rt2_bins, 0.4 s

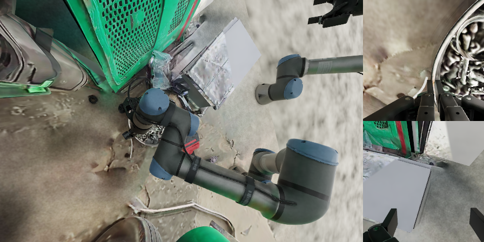R 368 -368 427, 49 1 -87, -1 -100 -1, 87. L 693 301 42, -9 37 -92, -56 -78 -26, 5. Camera 790 282 729, -37 -18 -91, -82 -39 41

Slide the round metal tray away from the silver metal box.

0 128 128 128 128 128 128 2 121 144 128 128 129 142 255
